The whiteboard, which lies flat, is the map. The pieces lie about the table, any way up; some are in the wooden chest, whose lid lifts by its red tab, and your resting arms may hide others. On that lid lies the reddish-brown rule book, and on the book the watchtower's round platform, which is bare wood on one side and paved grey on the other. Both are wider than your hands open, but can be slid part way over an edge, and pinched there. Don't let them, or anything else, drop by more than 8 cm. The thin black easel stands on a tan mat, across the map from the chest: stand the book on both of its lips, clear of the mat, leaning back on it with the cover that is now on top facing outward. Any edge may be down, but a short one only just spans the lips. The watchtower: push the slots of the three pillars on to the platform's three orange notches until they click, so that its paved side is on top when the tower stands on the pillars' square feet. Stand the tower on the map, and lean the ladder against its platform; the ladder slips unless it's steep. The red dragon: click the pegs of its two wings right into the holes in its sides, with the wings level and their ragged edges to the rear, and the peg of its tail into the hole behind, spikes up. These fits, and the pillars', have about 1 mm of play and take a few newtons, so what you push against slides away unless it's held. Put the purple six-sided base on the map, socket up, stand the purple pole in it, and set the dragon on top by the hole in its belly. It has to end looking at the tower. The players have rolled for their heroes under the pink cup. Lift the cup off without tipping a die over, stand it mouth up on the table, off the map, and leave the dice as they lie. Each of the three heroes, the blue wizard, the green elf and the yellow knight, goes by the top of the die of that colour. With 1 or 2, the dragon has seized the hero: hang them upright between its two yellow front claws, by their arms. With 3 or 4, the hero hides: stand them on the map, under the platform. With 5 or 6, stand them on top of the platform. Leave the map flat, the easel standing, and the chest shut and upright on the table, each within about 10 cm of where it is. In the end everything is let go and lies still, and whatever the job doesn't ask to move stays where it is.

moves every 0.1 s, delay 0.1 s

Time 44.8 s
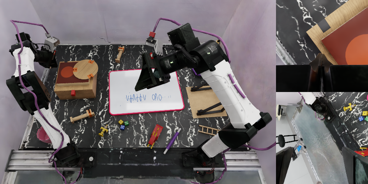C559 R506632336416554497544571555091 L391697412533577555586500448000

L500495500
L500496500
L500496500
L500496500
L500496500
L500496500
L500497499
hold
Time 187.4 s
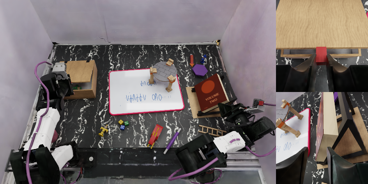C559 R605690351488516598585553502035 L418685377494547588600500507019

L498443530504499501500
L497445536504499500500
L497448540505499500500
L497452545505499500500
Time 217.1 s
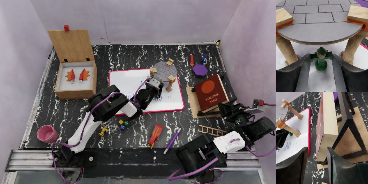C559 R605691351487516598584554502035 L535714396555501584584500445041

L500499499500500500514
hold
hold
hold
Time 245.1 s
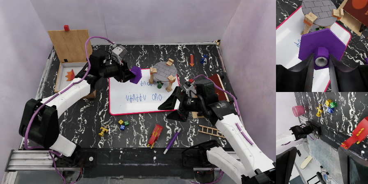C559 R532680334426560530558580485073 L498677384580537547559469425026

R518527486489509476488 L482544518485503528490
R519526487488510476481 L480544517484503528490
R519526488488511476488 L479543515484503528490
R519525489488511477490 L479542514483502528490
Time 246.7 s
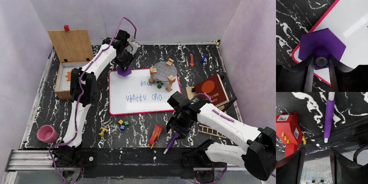C559 R545710319491600503582509443045 L484709417525591535573506432026

R509515495498502493500 L497516476488503502490
R508514497499501494500 L497515476488503502490
R507514497499501494500 L497514477488503502490
R507514498500500495500 L497514477488502502490
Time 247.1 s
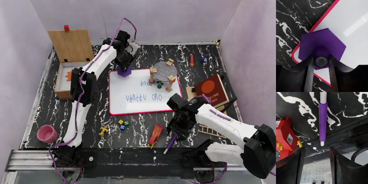C559 R547713317495600500581505441045 L484710417524591534573506432026

R506511498499500495500 L497512478489502502490
R506509498500500495500 L498507481491502501490
R506506498500500496500 L499502486494501500490
R506505498500500496500 L500499491497501500490
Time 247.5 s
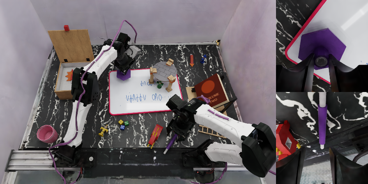C559 R547715317495600500581504441045 L483713413523594526572502431026

R506504497500500496500 L501499495
R506504497500500496500 L501498498
R506504497500500496500 L501496500
R505503498499500497500 L500496501
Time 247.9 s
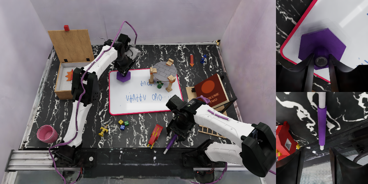C559 R547716317496600501581503441045 L483714411523595523571500430026

R504501499 L500496502
R502500499 L500496502
R502500499 L500495503
L500495503
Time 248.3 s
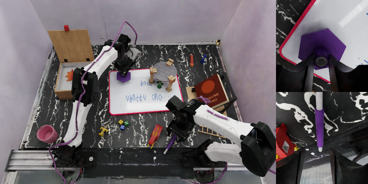C559 R548716317498600501581502441045 L483714410523595523571500430026

L500495503
L500495502
L500495502
L500495502
L500495503
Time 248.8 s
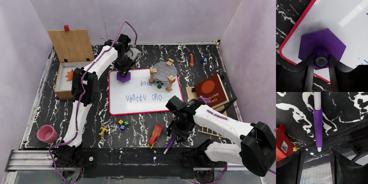C559 R548716317499600500581501441045 L483714410523595523571500430026

L500495502
L500495502
L500495502
L500496502
L500497502
L500498502
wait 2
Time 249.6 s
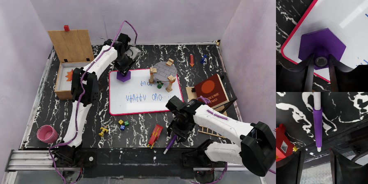C559 R549716317499600500581501441045 L484713411523594524571501430026

hold
L500507501
L500512501
L500515500
L500516499
L500514500
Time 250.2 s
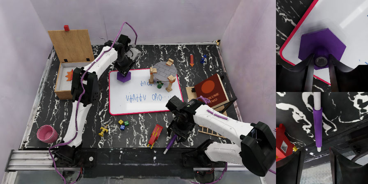C559 R549716317499600500581501441045 L484716411523594524571500430026

L501510502
L502510502
L501510501
L501511499
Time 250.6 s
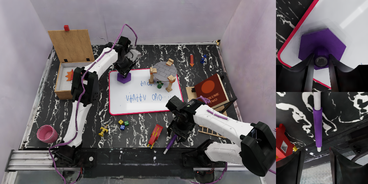C559 R549716317499600500581501441045 L484718411523594525571501430026

L500510499
L500508499
L501506499
L500506499
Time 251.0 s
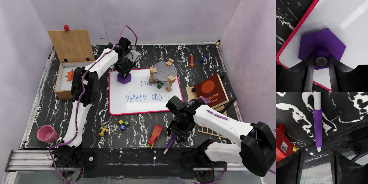C559 R549716317499600500581501441045 L484720411523594525571501430026

L500506498
L500505498
L500505498
L500504498
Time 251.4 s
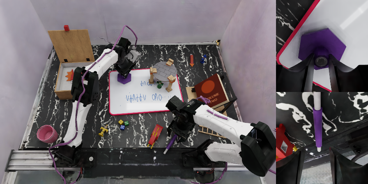C559 R549716317499600500581501441045 L484720411523594525571501430026

L500504498
L500504498
L500503499
L500502499
hold
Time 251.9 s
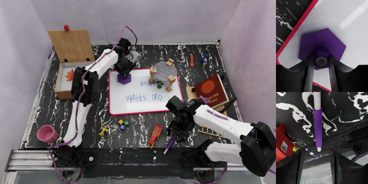C559 R549716317499600500581501441045 L484721411523594525571501430026

hold
L500501500500499500514
L500501500500499500514
L500501500500499500513
L499502498
L498503497
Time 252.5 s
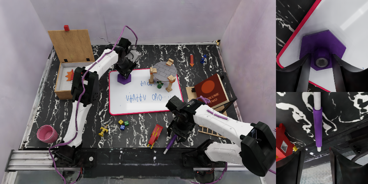C559 R549716317499600500581501441045 L484720412524594526571501430039

L498504496
L498503497
L498503497498500500514
L498502498498500500514
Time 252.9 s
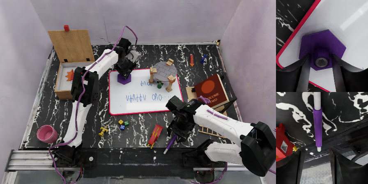C559 R549716317499600500581501441045 L484720412524594526572501430041

L499502498498500500511
L499502498
L499502498
L499501499
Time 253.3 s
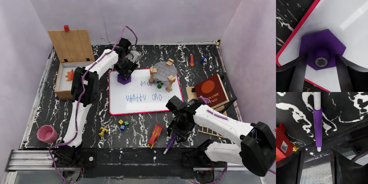C559 R549716317499600500581501441045 L484720411523594525572501430053

R500508500
R500516500
R501521500
R502520498 L502500502
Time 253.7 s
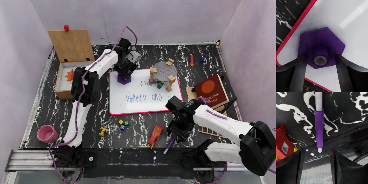C559 R548718317499600500581501441045 L484720411523594524572501430053

R501517500 L502501501
R500514501 L501503500
R500515500 L501504500
R501513499 L501504500
